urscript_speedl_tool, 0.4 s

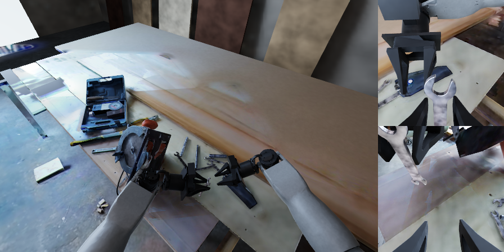R 117 687 390, -88 46 -12, -15 -3 99, 35. L 60 637 339, 95 32 7, 6 4 -100, 27. Base. Camera 812, 0 70 71, 100 1 0

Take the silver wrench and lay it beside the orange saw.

speedl(in_tool([-0.023, 0.096, 0.027, 0.05, -0.71, -0.05]), a=5) # right
rq_move(155) # right
speedl(in_tool([-0.085, 0.021, -0.053, -0.12, -0.70, 0.09]), a=5) # left
rq_move(255) # left
set_base([0.000, 0.000, 0.000])
